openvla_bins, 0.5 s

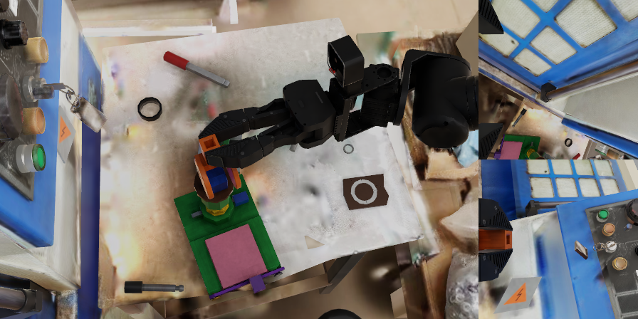R -39 -16 817, -93 34 -12, -35 -77 54, 24. L -209 256 449, -32 -10 94, 81 -55 21, 108. Camera 1039, 0 -37 -93

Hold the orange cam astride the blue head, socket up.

127 128 128 130 122 126 0 128 128 128 128 128 128 255
